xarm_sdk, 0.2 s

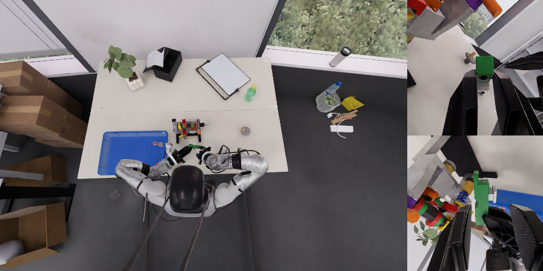R 216 -25 165, 49 44 -75, -87 26 -42, 35. L 234 21 150, 60 -80 -5, -50 -42 76, 14. Camera 19 -43 1053, 30 0 -95, 3 -100 1
right.set_servo_cartesian([216.3, -25.1, 165.3, -151.1, 30.7, -90.6])
right.set_gripper_position(351)
left.set_servo_cartesian([233.6, 20.6, 150.5, 93.8, -40.7, 34.7])
left.set_gripper_position(142)

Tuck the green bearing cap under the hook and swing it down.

right.set_servo_cartesian([215.2, -25.9, 165.6, -151.4, 30.6, -91.0])
right.set_gripper_position(350)
left.set_gripper_position(0)
